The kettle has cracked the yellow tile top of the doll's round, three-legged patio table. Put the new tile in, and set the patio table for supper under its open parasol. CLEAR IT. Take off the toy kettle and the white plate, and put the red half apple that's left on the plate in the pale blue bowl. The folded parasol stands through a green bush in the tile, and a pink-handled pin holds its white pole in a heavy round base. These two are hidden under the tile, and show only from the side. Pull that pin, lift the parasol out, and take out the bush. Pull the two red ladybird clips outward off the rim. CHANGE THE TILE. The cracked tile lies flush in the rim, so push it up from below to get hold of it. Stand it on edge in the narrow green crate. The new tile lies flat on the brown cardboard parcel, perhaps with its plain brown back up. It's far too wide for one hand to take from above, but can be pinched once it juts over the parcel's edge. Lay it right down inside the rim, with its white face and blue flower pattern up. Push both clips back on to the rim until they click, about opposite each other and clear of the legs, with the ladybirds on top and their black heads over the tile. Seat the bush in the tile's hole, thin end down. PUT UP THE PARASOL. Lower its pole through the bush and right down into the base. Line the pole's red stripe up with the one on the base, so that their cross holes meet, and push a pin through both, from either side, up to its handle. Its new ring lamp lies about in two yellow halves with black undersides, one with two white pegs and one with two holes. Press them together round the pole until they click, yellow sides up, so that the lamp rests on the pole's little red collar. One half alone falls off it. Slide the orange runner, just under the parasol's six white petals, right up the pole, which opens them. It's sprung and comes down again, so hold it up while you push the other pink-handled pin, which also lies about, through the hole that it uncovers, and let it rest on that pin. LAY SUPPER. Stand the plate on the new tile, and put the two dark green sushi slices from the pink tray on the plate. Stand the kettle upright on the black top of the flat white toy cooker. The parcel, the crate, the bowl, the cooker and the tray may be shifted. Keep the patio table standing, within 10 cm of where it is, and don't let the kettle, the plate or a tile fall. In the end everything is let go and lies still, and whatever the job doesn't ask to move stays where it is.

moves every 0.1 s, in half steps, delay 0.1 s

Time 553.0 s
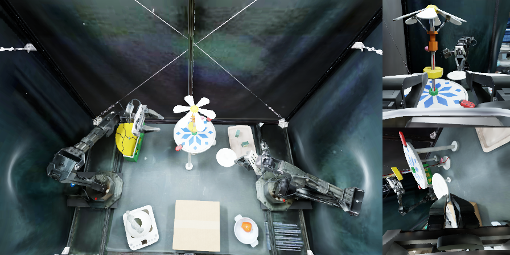C563 R558753332430564533554577465005 L472721367598492481519501598054

R472438542508504491497
R456452552506506492497
R443474561506506492497
R439490567507506493497
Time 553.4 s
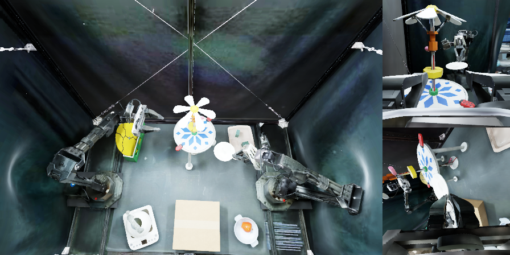C563 R552741335431564534554577465005 L472721367598492481519501598054

R454498558506506494497
R456508559511504495497
R453512560512504493497
R458512556513502494497
